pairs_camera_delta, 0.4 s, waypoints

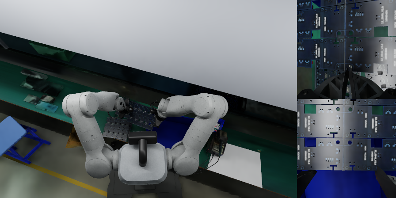R 59 155 1184, -20 42 89, 36 -81 46, 82. L -137 93 1216, 28 30 91, -33 92 -20, 5. Camera 1321, 1 -48 -88

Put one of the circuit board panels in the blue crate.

R: position x=+10 y=+5 z=-4 rotation rx=+0.7 ry=-1.1 rz=+1.0 | L: position x=+30 y=+10 z=-3 rotation rx=-0.2 ry=+1.4 rz=+1.1 grip=-1
